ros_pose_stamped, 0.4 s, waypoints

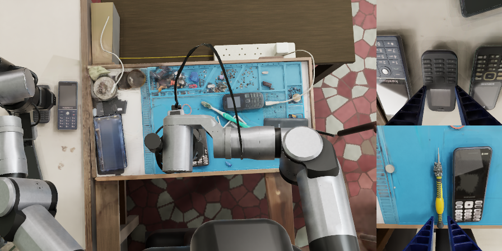R 269 61 44, 0 -1 -100, 5 -100 1, 22. L 430 445 22, -4 -2 -100, 2 100 -2, 43. Camera 225 52 1417, 9 -1 -100, -4 -100 0
right_pose: {position: {x: 0.2692, y: 0.0605, z: 0.0439}, orientation: {x: 1.000, y: 0.027, z: 0.001, w: 0.003}}
right_gripper: {position: 0.0216}
left_pose: {position: {x: 0.4301, y: 0.4449, z: 0.0223}, orientation: {x: -0.012, y: -1.000, z: 0.008, w: 0.021}}
left_gripper: {position: 0.0429}

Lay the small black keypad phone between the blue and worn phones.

right_pose: {position: {x: 0.2699, y: 0.0597, z: 0.0435}, orientation: {x: 1.000, y: 0.026, z: 0.001, w: 0.003}}
left_pose: {position: {x: 0.4302, y: 0.4450, z: 0.0222}, orientation: {x: -0.013, y: -1.000, z: 0.007, w: 0.021}}
left_gripper: {position: 0.0561}
